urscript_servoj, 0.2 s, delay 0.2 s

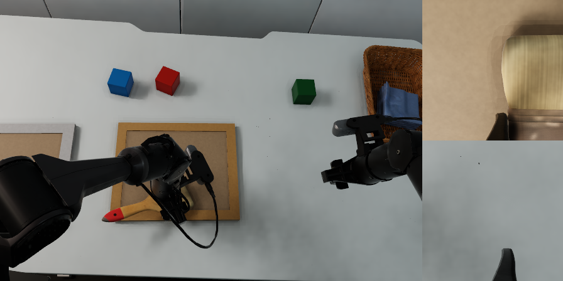R joints -8 75 -46 2 53 -17, 251 -321 161, 17 3 -99, 20 -98 0, 63. L joints -48 116 -66 2 49 13, 226 59 52, -5 9 -99, -90 -44 0, 74. Camera 3 1 852, 42 -5 -91, 0 -100 6
servoj([-0.1317, 1.3169, -0.8010, 0.0284, 0.9278, -0.3015]) # right
rq_move(94) # right
servoj([-0.8432, 2.0197, -1.1582, 0.0306, 0.8634, 0.2270]) # left
rq_move(67) # left

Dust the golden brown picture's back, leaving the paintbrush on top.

rq_move(93) # right
servoj([-0.5861, 1.8453, -0.8372, 0.0629, 0.7171, 0.4528]) # left
rq_move(171) # left
